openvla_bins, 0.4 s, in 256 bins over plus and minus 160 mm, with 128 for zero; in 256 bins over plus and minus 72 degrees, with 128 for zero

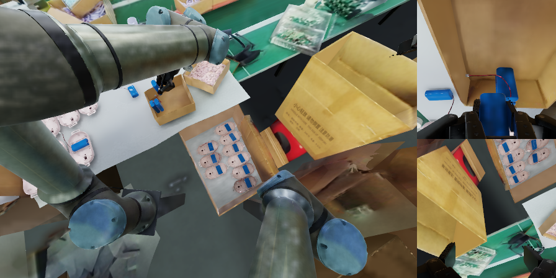R 397 -162 262, 7 -18 98, -100 -8 5, 88. L -226 -230 654, -59 50 63, 43 86 -28, 36. Camera 646, -3 -32 -95

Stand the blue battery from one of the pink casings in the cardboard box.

128 128 128 128 128 128 255 129 129 130 128 128 128 0
